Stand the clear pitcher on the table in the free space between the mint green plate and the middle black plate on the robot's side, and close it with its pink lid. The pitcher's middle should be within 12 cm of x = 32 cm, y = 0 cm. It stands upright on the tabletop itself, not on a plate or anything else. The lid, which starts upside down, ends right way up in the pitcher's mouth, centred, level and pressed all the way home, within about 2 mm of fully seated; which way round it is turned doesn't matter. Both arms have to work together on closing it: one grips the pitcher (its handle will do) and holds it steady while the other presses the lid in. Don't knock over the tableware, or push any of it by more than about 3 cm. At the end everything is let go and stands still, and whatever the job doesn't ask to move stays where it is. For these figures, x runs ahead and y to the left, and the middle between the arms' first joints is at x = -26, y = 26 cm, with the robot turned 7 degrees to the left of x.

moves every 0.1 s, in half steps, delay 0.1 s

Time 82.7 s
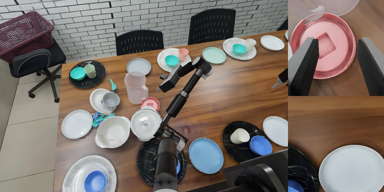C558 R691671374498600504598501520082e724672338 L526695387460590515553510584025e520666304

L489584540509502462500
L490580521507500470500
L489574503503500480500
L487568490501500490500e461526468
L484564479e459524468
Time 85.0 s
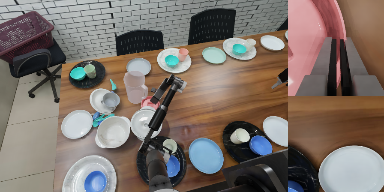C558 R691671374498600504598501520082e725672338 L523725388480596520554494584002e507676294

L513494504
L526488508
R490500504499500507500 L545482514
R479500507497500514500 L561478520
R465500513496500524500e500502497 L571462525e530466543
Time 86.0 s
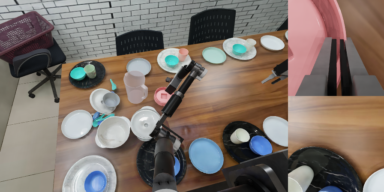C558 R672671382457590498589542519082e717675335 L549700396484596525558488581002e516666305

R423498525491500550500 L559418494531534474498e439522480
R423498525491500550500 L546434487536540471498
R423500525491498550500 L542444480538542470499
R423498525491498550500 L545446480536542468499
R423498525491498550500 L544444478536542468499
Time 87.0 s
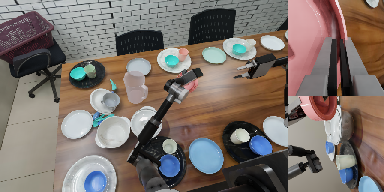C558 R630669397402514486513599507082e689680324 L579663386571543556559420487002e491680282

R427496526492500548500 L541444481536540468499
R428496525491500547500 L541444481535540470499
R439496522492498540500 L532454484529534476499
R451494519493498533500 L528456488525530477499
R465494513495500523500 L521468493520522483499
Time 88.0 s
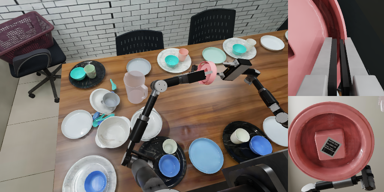C558 R612668404405473486473596500082e678676327 L590648381595504532522420444002e487679281

hold
hold
R489496489501500501475
R477490478504502501475
R458484460510504501491
R447480446511504503500
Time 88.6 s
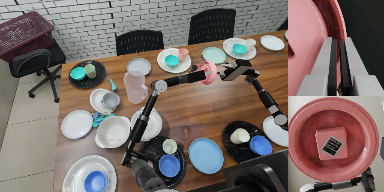C558 R608666400405472487472596504059e675677322 L590648381595504532522420445002e487679281

R444482448510502504500
R450484460509502503500
R459486474e490510470
R463488481503502500500e501510479
R464492485
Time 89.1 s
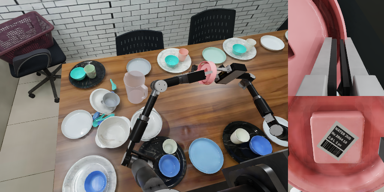C558 R595662391405472487470595511059e667679312 L590648381595504532522420445002e487679281

R466490489
R469490492
R472490495
R483494497501498501464e510506501
R496498499501498501464e516508504
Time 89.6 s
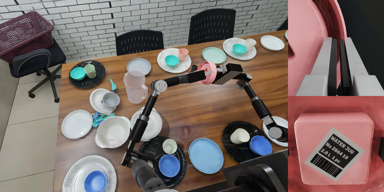C558 R588659389405471487469595511042e665679310 L590648381595504532522420444002e487679281

R501502499501500499482
R500500500500500500482
R500500500500500500482
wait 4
L500500500500500500523
L500500500500500500523
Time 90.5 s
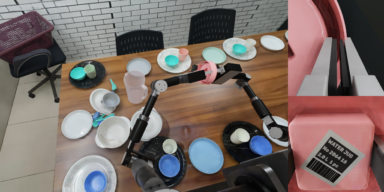C558 R588659389405471487470595511041e667680311 L590648381595504532522420444015e487679281

L500500500500500500508
hold
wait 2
R517506503 L482500493
R537510505500500497490 L462500488500502503500
R555510512501500484490 L452510492507508524532
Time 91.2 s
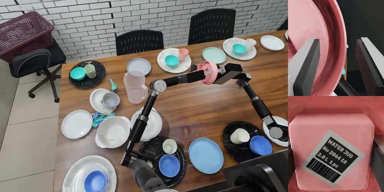C558 R591660389405472486471595512041e670680312 L586648380595505531522420445024e484676283

R565508516504500473490 L449518495515516542532
R571504519507502462490e573516529 L452520503519520555509
R571500522506502453490e580508541 L458526509522524563500
R574500522509500450490 L462526510522526566500
R572496523509500450490 L462524510522524566500
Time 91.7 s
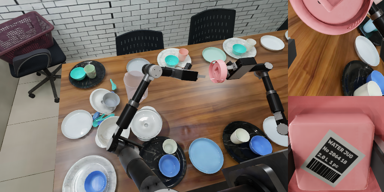C558 R609661394401508486505599516041e685682320 L575655379586548517544448427056e472659296

R572496523509500450490 L462524510522524566500
R572496523509500450490 L462526510522526566500
R574494524509500450490 L462524510522526566500
R572492526509500450490 L465524508522526566500
R572494526509502450490 L463524506521526565500e544456546
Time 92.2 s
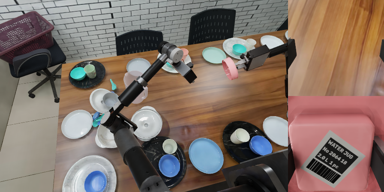C558 R630661400418556488553582523041e700672338 L562664382540590517541499409056e474636314

R574494524509502450490 L462526505521526565500e557478539
R574492524506500450490 L465526502519526563500
R572492526506500450490 L460524498518528565500
R572492523509500450490 L456522494516528566500e553500521
R572492523509500450490 L455524489515526568500e567540509
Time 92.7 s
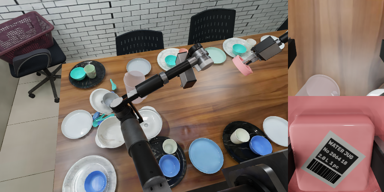C558 R649660405453588493584547528041e708658353 L549671383486594530508532405056e487635319

R574492524508502452490 L462528482514526566500
R574492524508500452490e505450535 L457528478514526566500
R568492522506500453490e498456528 L457530469509524565500e588656432
R560490519506500456490 L456532465507522565500e581660406
R545492514505500469490 L454536461507522565500
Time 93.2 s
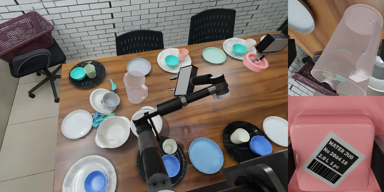C558 R666659410490600499595510530041e711648360 L537674378445568548467536412056e502658309

R533494509504500479490 L450536460507522565500
R517498505503500489490 L446534461507522568500e507614361
R504500504e483506497 L444534460507522568500e481594359
Re477510495 L450532462505520558500
R496500499 L456528468503516551500
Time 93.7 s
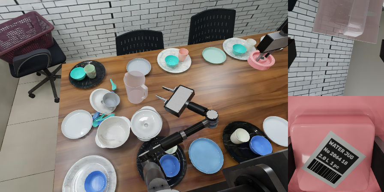C558 R671659412500600501596499529041e711645362 L524681369428524565436512424056e504685280

L467516479503512540500e462526430
L477514483502508527500e477518444
L487510490500502511500
Re489506497 L497504497
Re490506496
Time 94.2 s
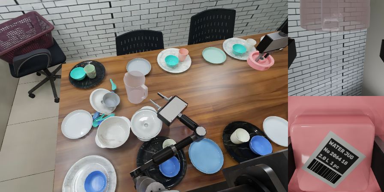C558 R671658412500600501596499529041e709645362 L519684366429508570430500429056e497690267

hold
hold
hold
hold
hold
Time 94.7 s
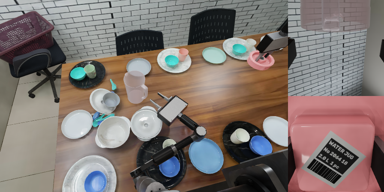C558 R670658412500600501596500529041e708646362 L519684366429508570430500429056e497690267

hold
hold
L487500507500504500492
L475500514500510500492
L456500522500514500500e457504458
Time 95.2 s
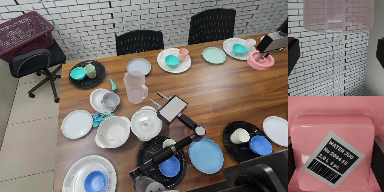C558 R670658412500600501596500529041e708646361 L516683369433507574426500433049e492689265

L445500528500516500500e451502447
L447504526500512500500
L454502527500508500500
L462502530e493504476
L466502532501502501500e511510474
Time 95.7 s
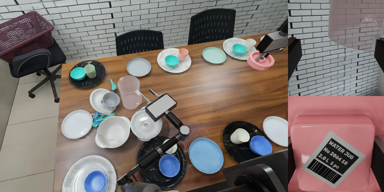C558 R670658412500600501596500529041e708646361 L504683377439507579421500439048e484688259

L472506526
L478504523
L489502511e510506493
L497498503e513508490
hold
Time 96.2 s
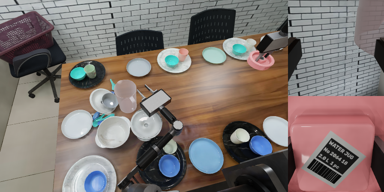C558 R670658412500600501596500529041e708646361 L500683381439506579421500439048e484689257

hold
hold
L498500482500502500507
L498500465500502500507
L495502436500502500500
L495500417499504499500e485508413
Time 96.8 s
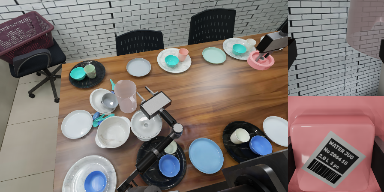C558 R670658412500600501596500529041e708646361 L500683374441506580420501441055e483690249

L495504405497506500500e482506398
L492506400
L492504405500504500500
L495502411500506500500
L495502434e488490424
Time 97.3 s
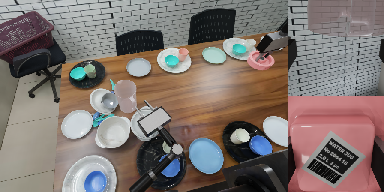C558 R670658412500600501596500529041e708646361 L498683348445506583417500445055e477689228

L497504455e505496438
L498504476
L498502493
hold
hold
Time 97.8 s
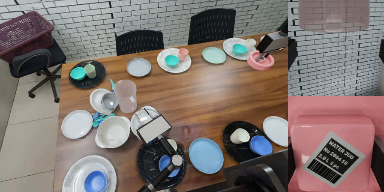C558 R670658412500600501596500529041e708646361 L498684344445507583417500445053e475688222

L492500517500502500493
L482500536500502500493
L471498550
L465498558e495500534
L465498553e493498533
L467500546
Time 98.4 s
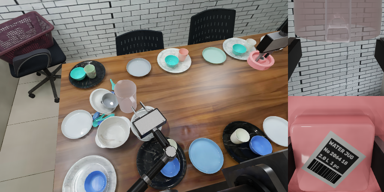C558 R670658412500600501596500529041e708646361 L491684357446507584416500445049e473687227

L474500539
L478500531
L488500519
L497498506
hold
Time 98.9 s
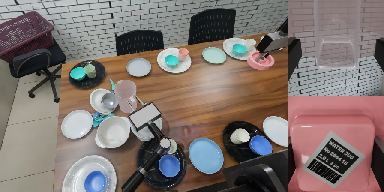C558 R670658412500600501596500529041e708646361 L487684362445507583416500445049e471686231

hold
hold
L499500499500500500460
L500500500500500500460
L500500500500500500476
L500500500500500500480
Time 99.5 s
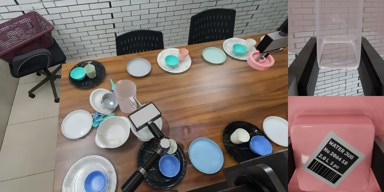C558 R670658412500600501596500529041e708646361 L487684362445507583416500445021e471686232

L500500500500500500479
L500500500500500500479
L504486510
L510472518
L524462532
L536452543500504500490
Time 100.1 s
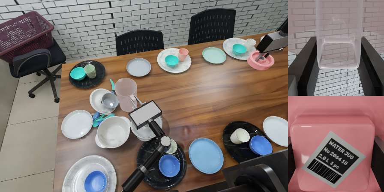C558 R670658412500600501596500529041e708646361 L490679367446508584416499446021e474687237

Re487506496 L560462556501512499490e519504561
Re483508495 L576476563501518499490
L591486558500522500490
L597492550500522500490
L605496533501524499490
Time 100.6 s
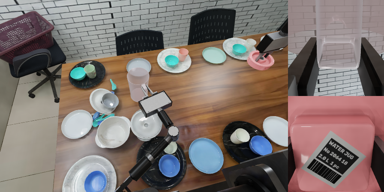C558 R670658412500600501596500529041e706647361 L509675380459508591409500459021e479689248

L609498517501526499490
L612500506500526500490e541516495
Re484506496 L610500501500524500490e549520487
Re483506495 L609504497499524499490
L609504497500526500490
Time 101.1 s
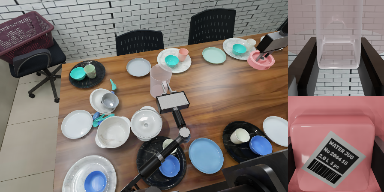C558 R670658412500600501596500529041e705647361 L542675382484508598401500484021e490692251

L609500500500526500490e544514495
L610500501500526500490e555516489
L610502501499524499490
L608502504500524500490
L609498506500524500490e545506508
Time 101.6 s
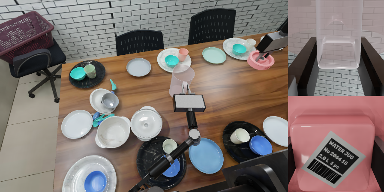C558 R670658412500600501596500529041e704647360 L571675383508508599400500509021e499694253

Re484506496 L610498504500526500490e555508504
Re483506495 L610498504500526497490
R497502497 L608500507500524500490
L609500508501524501490e548498525
L612494508501526499490e554498519
